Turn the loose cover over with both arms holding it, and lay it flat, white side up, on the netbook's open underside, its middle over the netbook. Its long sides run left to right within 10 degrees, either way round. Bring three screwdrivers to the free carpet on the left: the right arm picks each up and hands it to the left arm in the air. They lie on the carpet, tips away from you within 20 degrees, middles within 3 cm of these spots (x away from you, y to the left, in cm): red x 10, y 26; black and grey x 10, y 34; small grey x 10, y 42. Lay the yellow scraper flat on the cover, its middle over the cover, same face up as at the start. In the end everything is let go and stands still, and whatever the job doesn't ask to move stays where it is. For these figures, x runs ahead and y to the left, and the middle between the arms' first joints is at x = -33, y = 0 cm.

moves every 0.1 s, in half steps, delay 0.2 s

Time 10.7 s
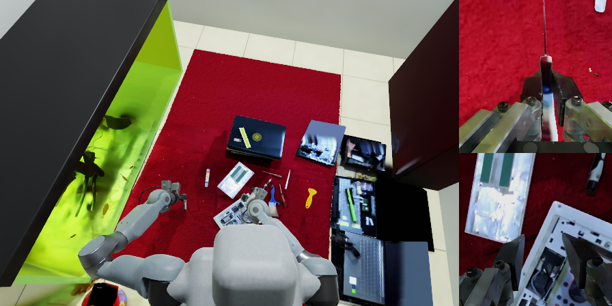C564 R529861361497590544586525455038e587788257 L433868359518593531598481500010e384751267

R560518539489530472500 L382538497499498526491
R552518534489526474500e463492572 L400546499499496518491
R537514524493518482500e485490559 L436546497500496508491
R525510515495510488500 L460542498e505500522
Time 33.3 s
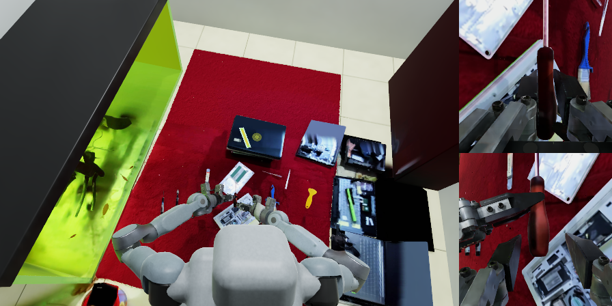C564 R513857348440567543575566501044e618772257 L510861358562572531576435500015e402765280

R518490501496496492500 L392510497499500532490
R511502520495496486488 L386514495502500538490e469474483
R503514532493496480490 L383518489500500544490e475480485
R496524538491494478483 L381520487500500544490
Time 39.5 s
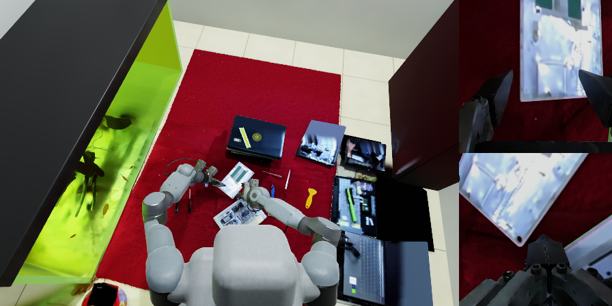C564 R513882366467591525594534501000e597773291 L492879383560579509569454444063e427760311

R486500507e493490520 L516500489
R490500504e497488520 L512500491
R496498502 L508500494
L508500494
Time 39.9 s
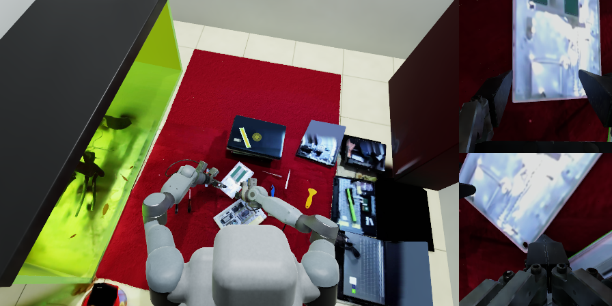C564 R511882367467591525594534501000e596773293 L494880382560579509569455444063e427760310

R496498500 L508500494
R496498500 L508500494
R496498500 L508500494
R496498500 L508500494
L506500496
L506500496
L506500496
L506500496
L504500496
L504500498
L504500498
L504500498
L504500498
L504500498
L504500498
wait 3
R494500504 L508500494
R488500509 L512500489
R490498508 L512498491
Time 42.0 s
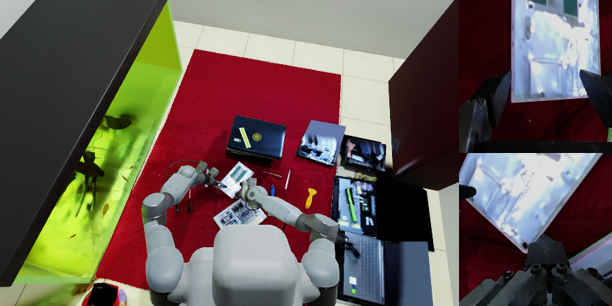C564 R511882367467591525594534501000e596773294 L494880382560579509569455444064e426760310

R490494506 L512498491
R490488506 L512492491
R490484506e505488514 L512488491
R486478505e509488514 L512484493500504498500
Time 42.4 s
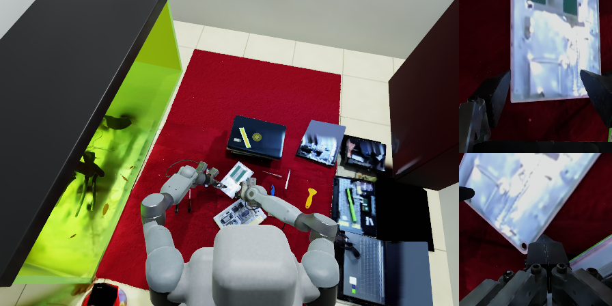C564 R511883367468592524595533501000e595772295 L494880381559580510570455444065e425760310

R486476507502500504500 L510482496502506498500
R472480499505500512500 L502486494506514500500
R462484496505502518500 L496490492508520502500
R455488488505502520500 L492494490508524504500
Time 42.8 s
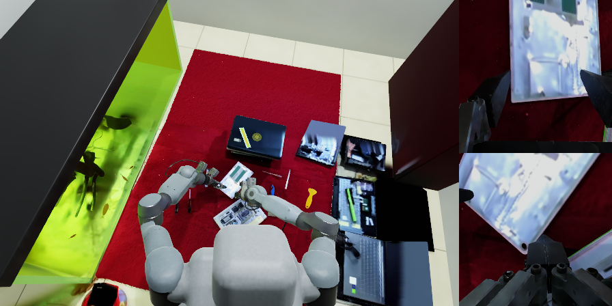C564 R510881366466591525594535501000e597771295 L492878380559580509567457440065e423759310

R452488490505502522500 L490498490510526504500
R452488492505502522500 L488500491512526503500
R456488494505502522500 L489502488512526503500
R466492502505504518500 L491504488508522504500
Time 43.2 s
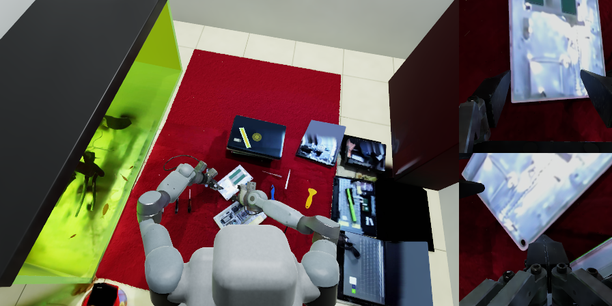C564 R501881362455585526588547501000e597773292 L489878379557582505557465426066e423756312

R478498509505504512500 L493506488506516502500
R492500510504504506500 L498508494504510500500
R500502508504504504500 L500510498
R510500500 L494510508
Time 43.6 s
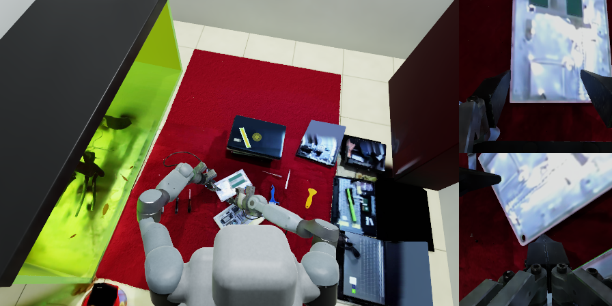C564 R496881359447580528584555501000e597775289 L486879379556583504549470418066e424756313

R518500491 L487506517
R520500491 L481504521
R516502489 L475502525
R516500489 L477492523
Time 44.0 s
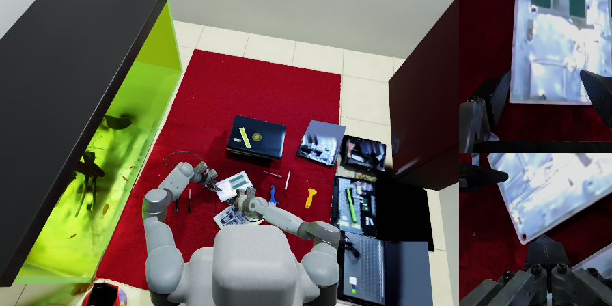C564 R496880358446578530583556501000e599775287 L488880379558581501547468418064e427757314

R516496493 L481480519
R518486501500500498514 L483468513502490500500
R522478505500500498505 L484462509502480496500
R539478520502500500500 L488466495502468492492
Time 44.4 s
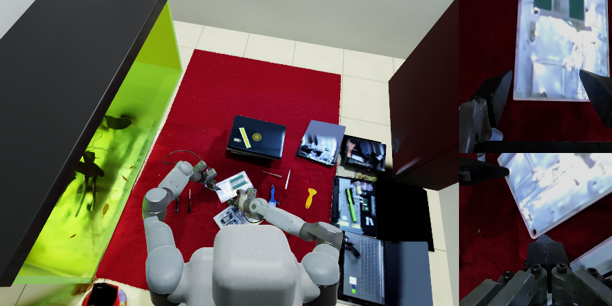C564 R497877357446578530582557501002e601774287 L486877380558582502549467419064e423756312

R549480532504498502500 L493474480499458488492
R572492543508498502507e530486491 L495484468497450484488
R580500550510498502508e528488489 L495490468497446482492
R590510552506502502509 L492494464497444482489
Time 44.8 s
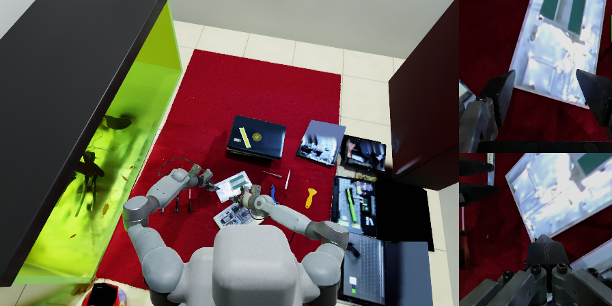C564 R503871363442575532580559506002e606771287 L485873376561577519568461438055e408756301

R590512552506500502506 L490496466497444482492e457530400
R591510556510500502508 L490496464497444482488e470530401
R593510556510500502506 L487496469497442482492
R593512554508500502508 L484496467497442484489
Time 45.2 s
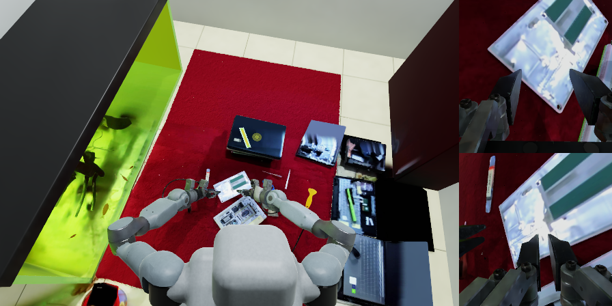C564 R517870374438569537577563512012e610768287 L485872369559569542581449471043e399761282

R595512554508500502505 L482498467495444484492
R588514546506502500506 L487500469495450486490
R582514542504502500500 L483502475498456490493e509524438
R559512529 L489500482498470492494e512520453
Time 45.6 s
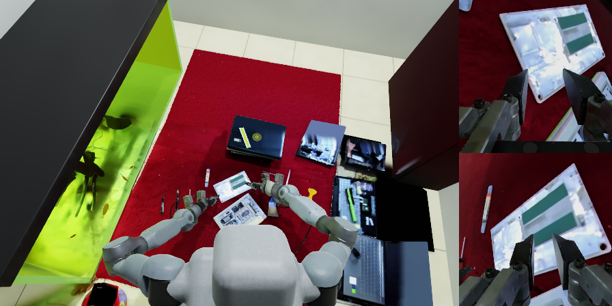C564 R531869385434564540574565517020e611766290 L484871361546564561579438505031e397766267

R545514518502502496500e494504502 L486502491498480496500
R524512505e496506496 L480500507502488500500
R516510499 L486500509
R514512495 L484502511
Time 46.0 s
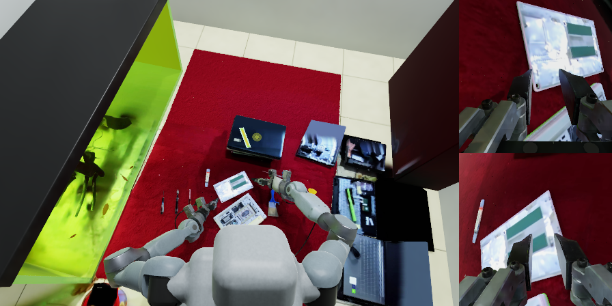C564 R537869390434562542573565519022e610765291 L485871358540562567573434517025e399769260

R512512495 L482502511
R512512495 L482502511
R514512495 L482502511
R512508495 L484502509
R508504498 L490500506
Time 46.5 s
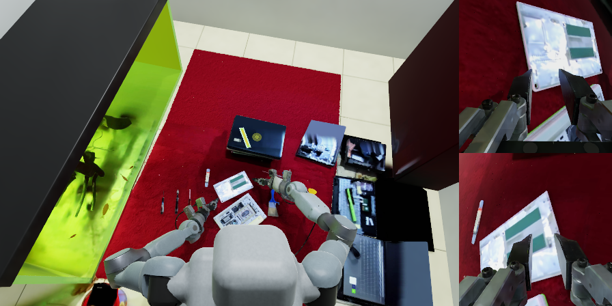C564 R538870389434562542574565519022e610766291 L484871358540562568573434518025e399769259

R506502500 L492500504
L496500502
hold
hold
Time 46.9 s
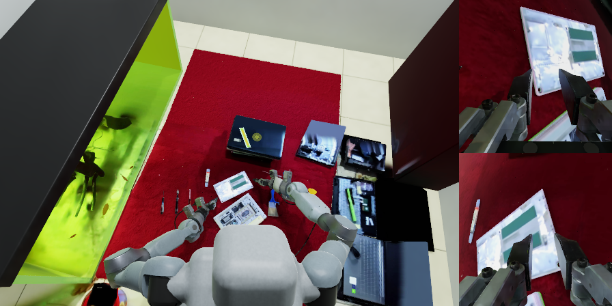C564 R539870389435563542574565518022e610766291 L483871359539562568574435518025e399770260

hold
R494508506 L500508508
R488516511 L503514518
R473528521498500502500 L513528531498502498500
R467538528 L516538543498504496500
R477538521 L510538538
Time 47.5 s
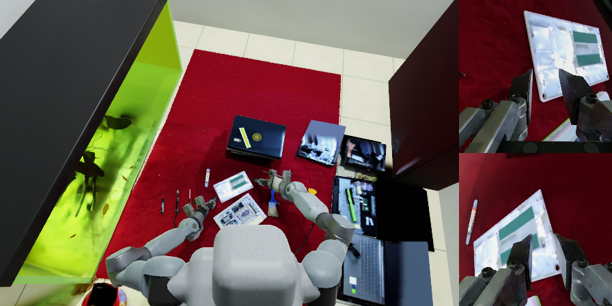C564 R536873391434563541574565518022e605767293 L483874362539563567574435518025e402771262

R489534513 L505536526
R496526504 L510528510
R492516498 L514518503
R490508496 L514510501
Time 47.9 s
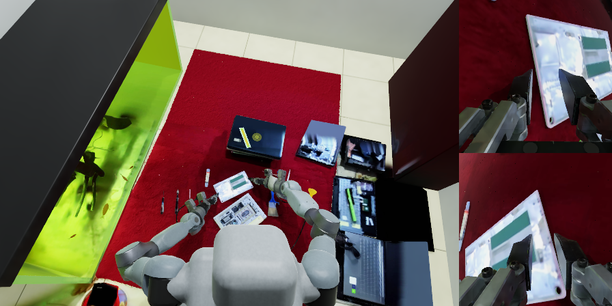C564 R532880394434563541574565517022e596770298 L485881369540562567573434517025e407775266

R486504495 L518504503
R486502493 L516504499
R486502491 L514504497
R490502492 L510504496
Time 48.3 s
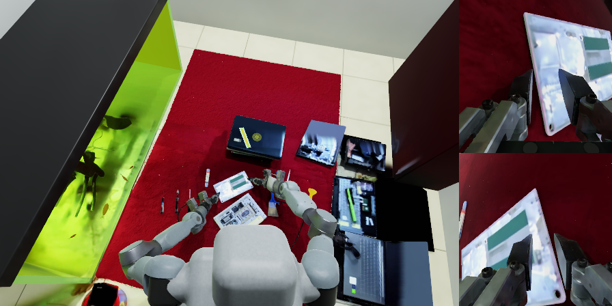C564 R531880394435563542574565518022e594771298 L487881370540562567573434517025e409776267

R492502492 L510504494
R492502492 L510504494
R492502492 L510504494
R492502494 L510504494
R492502494 L510504494
R492502494 L510504494
R492502494 L510504494
R492502494 L510504494
R492502494 L510504494
R494502494 L510504494
R494502494 L510504494
R492502494 L510504494
R492502494 L510504494
R494502494 L510504494
R490498494 L510500500
R488494493 L512496507
R488488493 L512490505
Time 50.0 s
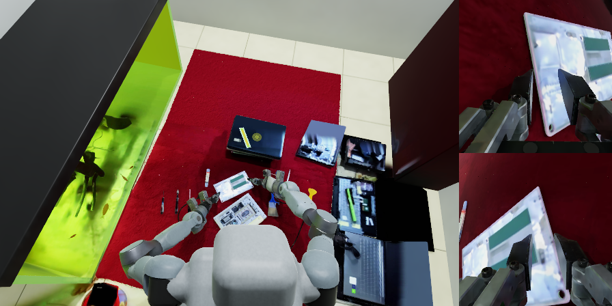C564 R531880394435563542574565517023e595771297 L486881371540562567573434517024e410776267

R488480495 L514482499
R488470499 L516472497
R488462505500500504500 L520464499
R492460504 L522462501502504496500
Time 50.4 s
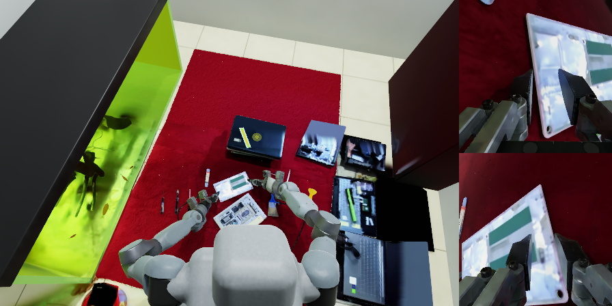C564 R531879392436564541575564517023e598770296 L485880371539564567574436518025e408775268

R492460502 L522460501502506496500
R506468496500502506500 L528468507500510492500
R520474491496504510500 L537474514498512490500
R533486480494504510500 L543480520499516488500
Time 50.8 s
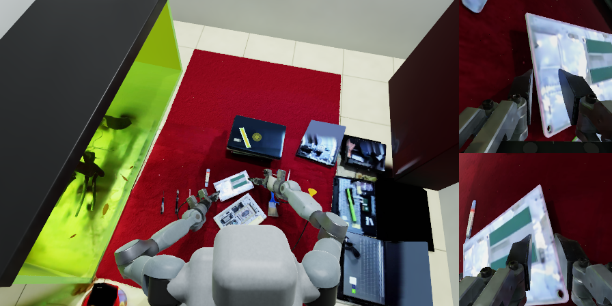C564 R533873391435564542574565515023e604768293 L487875371542564565574435516025e406773268

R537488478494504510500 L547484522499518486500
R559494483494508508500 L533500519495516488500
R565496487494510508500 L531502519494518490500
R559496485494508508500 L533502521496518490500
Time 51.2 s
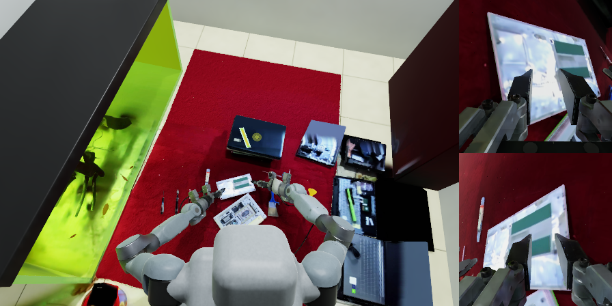C564 R539872385431560540569572510023e609767289 L496872374555560558569428509025e408773274

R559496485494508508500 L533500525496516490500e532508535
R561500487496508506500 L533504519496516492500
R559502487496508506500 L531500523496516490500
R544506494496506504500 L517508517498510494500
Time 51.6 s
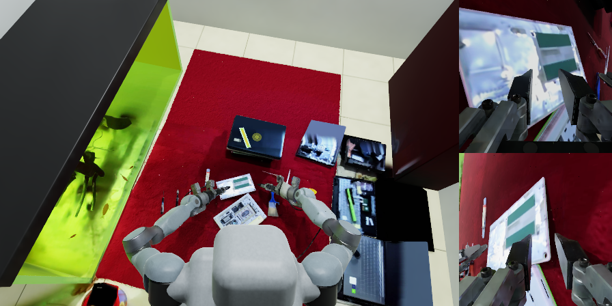C564 R548871380428557540564577504023e613766286 L504872377567558547564423502025e413774281

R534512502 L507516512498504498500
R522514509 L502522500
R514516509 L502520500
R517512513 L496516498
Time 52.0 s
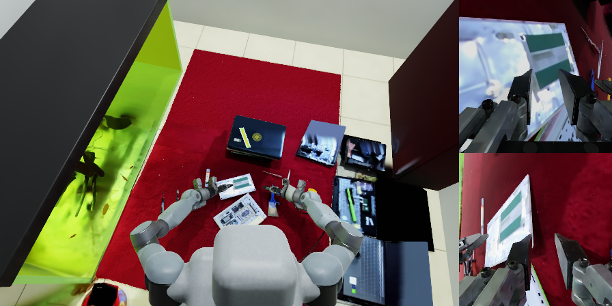C564 R553874377428556540562579500023e614767284 L507874380571556543562421501025e418775286

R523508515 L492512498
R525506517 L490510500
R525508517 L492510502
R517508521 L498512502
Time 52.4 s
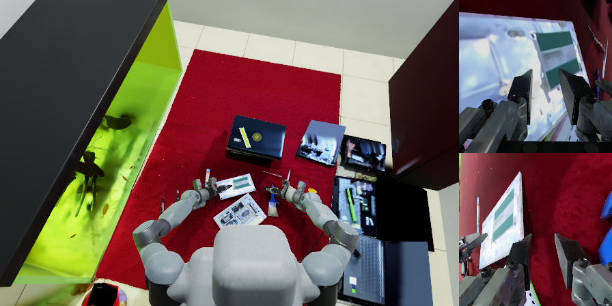C564 R554877377428556540562579500023e611768286 L505877379571556543562422501025e421775287

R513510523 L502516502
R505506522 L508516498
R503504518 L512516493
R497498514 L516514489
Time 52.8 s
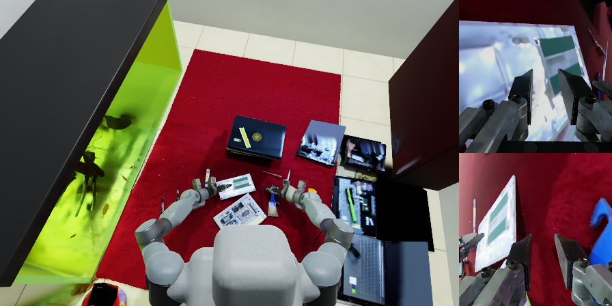C564 R554879379428556540562579500023e607769288 L505878382571555544561421500024e422776288

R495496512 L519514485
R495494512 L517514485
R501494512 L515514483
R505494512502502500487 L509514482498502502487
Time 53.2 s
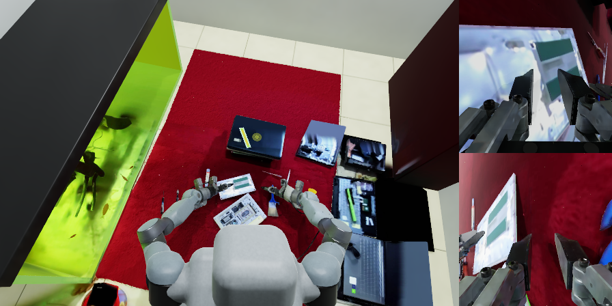C564 R551880379428557540562578501023e606770289 L508878382571555544561421500023e424776288

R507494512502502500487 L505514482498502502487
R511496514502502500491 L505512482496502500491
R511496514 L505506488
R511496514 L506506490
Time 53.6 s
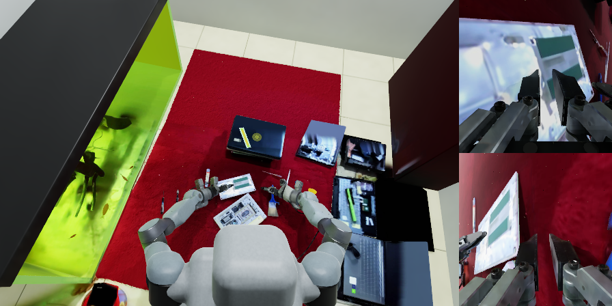C564 R550879379427556540561579501011e606770289 L508879381571556544562421500011e425776288

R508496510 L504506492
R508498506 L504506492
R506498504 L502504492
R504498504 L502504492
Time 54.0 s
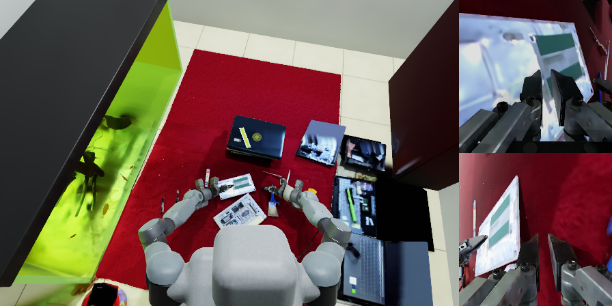C564 R551879380428556540562579501011e606770289 L509879381571556543562421500010e425776288

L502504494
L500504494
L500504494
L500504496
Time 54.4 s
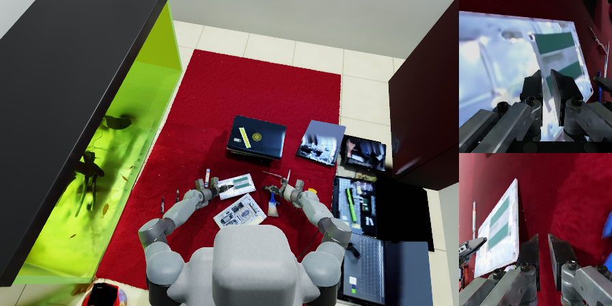C564 R552879381428556541562579501011e606769289 L509879381571556543562421500010e424776288

L500504496
L500504496
L500504496
L500504496
L500504496
L500504496
L500504496
L500504496
L500498498
R500498500 L500494498
R500496500 L494484496500498502500
R500494498 L486476499
R490492504504496496500 L456472494506484506507
R480490509506490494500 L426470491510470510507
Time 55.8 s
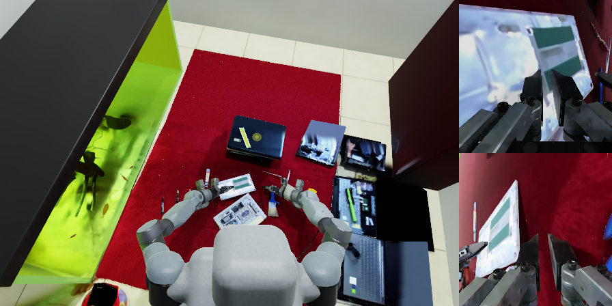C564 R552878381428556541562579501011e606769290 L508879378570558542563423502010e420776284

R461482520510480490513 L411474472510462510513
R449476528513476483513 L406474468511460512510
R451478526511480487513 L431476477506470508509
R461484516508484494507 L456476490506480504505e484500447
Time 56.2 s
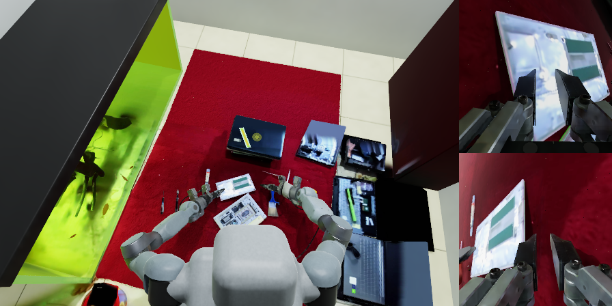C564 R547876385429560537568572513021e606767292 L489878372550562560570430515023e409775271

R484496507504492496500 L478476509506490502500e497504470
L489484515504494498500
L495482522506496498500
R502502498 L495484520
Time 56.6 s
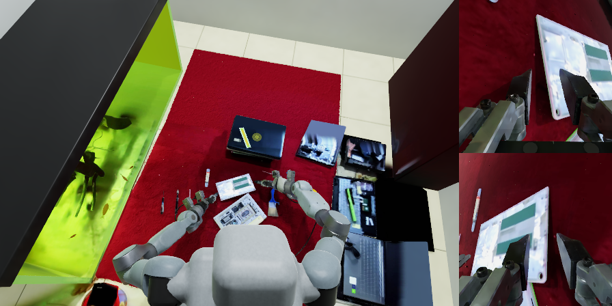C564 R542873387428561534569570520028e605766296 L484877368544563564570431520027e406774262

R502502498 L495486518
L495484520
L497488516
L498492510
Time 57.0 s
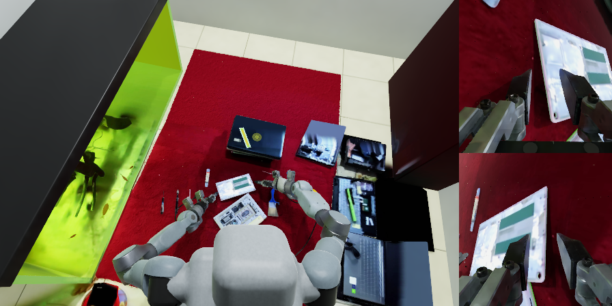C564 R542874387429561534569570520028e605766296 L483876369543562566570431520027e406774262

L500496506
L500496504
hold
hold
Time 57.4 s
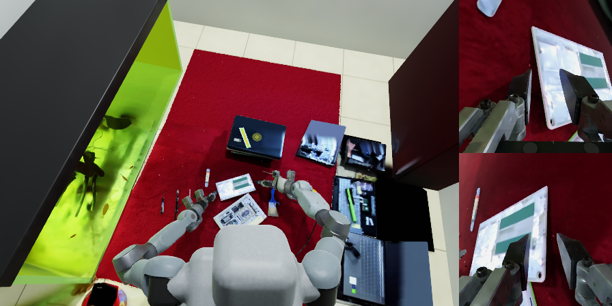C564 R542874387429561534569570520028e605766296 L483875370543561566569431519027e406774262

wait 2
R494506504 L504506504
R486512507500498500500 L508514508500498500500
R475518513500494500500 L516522509500494500500
R471522519 L520530509498494500500
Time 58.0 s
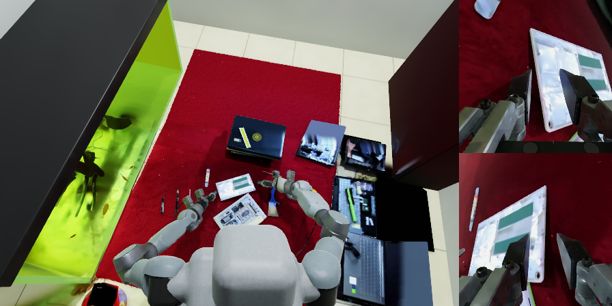C564 R541875387428561533569570520028e602767297 L484876372543561567569430520027e408775263

R481520515500498498500 L518526505
R488518505 L510518506
R492510500 L510510504
R486502499 L514506501
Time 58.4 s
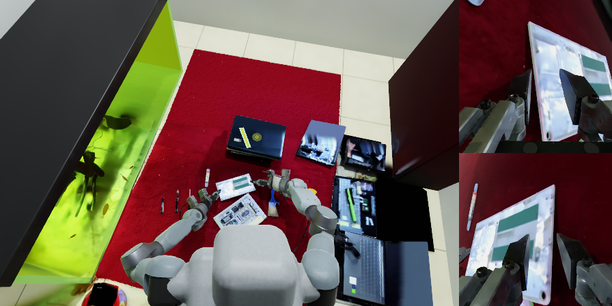C564 R536879389428562531569569522028e594768301 L487880374541561568568430522027e412778265

R482500497 L514504501
R482498497 L514504501
R484496497 L516502501
R482496497 L516500499
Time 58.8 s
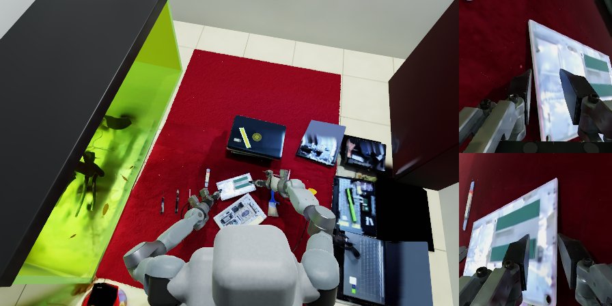C564 R534880388429563531570568522028e593769301 L489880375540562568568431522027e414779266

R488496499500500504482 L508502500500500500483
R492496498500500502482 L506502498500500500483
R492498500498500502487 L506500498500502500487
R492498498498500502487 L506500498500502500488
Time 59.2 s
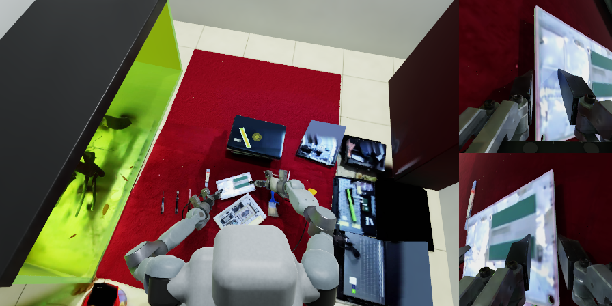C564 R533879388428562532569569522024e593769301 L490880375540562568568431523023e415780266

R492498500500500502487 L506500498500502500488
R492498500 L506500498
R492498498 L506500496
R492498498 L506500496
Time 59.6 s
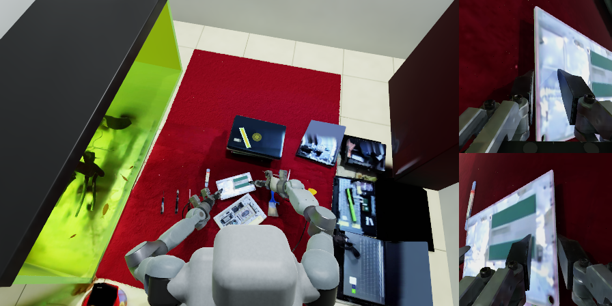C564 R533879388428562531569569522024e593769301 L490880375540561568568431522023e415780266

R492498500 L506500498
R492498500 L504500498
R492498500 L504500498
R494498500 L506500498
R494498500 L506500498
R494496500 L506500498
R494496500 L506500498
R494496500 L504500498
R494496500 L506500498
R494496500 L506500498
R494492500 L506494498
R494488500 L506490498
R494482496500496500490 L506484496500504500490
R494478492500494500490 L506480494500508500490
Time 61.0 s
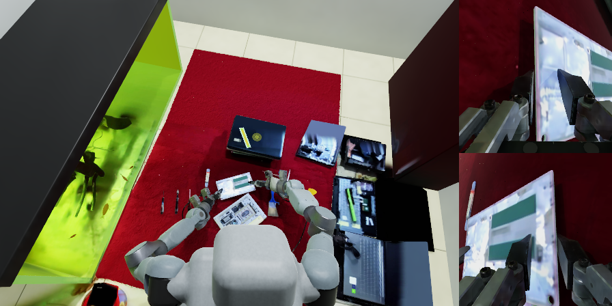C564 R533879388428562532569569522024e594769300 L490880375540562568569431522023e414779266

R493472486502488500490 L505474488500514500490
R493470478502484500490 L503472486502520502490
R493466470504480500490 L501466484504528502490
R492464464504476500490 L501462480504532502490
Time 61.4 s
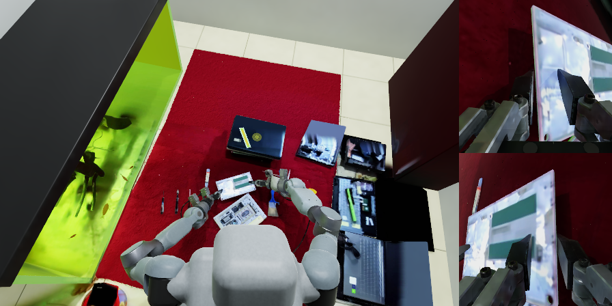C564 R533874386427562528568568526024e600766300 L490876373545562564571432516023e409776267

R490462460506474500490 L501460480506536504490
R492462458508472500490 L503456478508540504490
R490464454510472502490 L503458480512538503490
R490468454512474501490 L503458482514536503490e474474509
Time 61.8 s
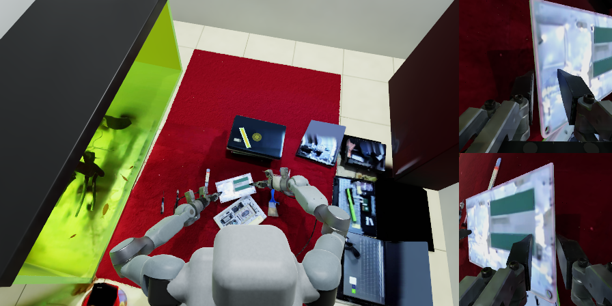C564 R533867379424562518563566541022e607762299 L490870366559562551575434494022e401769269

R492470450514474503490 L505462478514538503490
R490470448516474503490 L503458482516538501490
R488472449518472503490 L503458484520538501490
R488474449520472503490 L505462484524536503490
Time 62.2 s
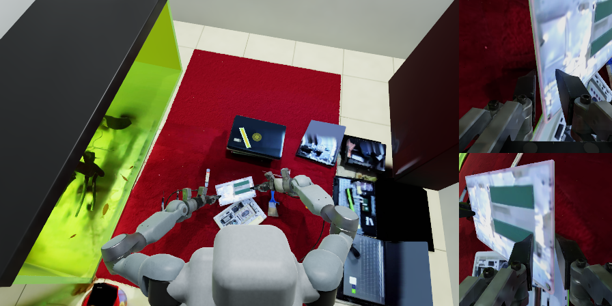C564 R533861372421560511554561558021e613758298 L489864359570561538572439467018e396763271

R488478452522474503490 L505466486526534503491
R488478454524474503490 L509468486526534503492
R488482460528476503490 L510474490530532503493
R486484467530478503490 L510478492532530503494
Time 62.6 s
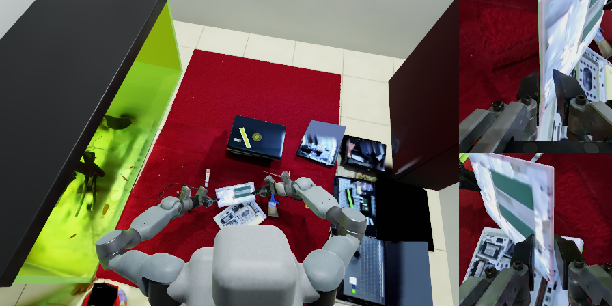C564 R533858363419559506542549576018e618755295 L488860354576559528562450439013e392758274

R485490469530478503490 L508484492532528505495
R487492469532478503491 L510482496534526504490
R487494473534478500492 L512482495536526502490e500502494
R489494474534476500493 L514482493536528502500e500502494
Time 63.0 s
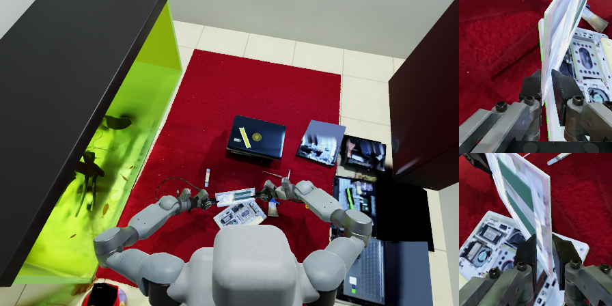C564 R532856358418557507528529592014e621753293 L488859351578558525548471417010e391756276

R487492477536476500494 L514480497536526502500
R487490479536476500495e509502482 L514480499538526504500
R487490479536476500490e509504482 L512480499540526504504
R489488486538478502500 L514480497540528504500
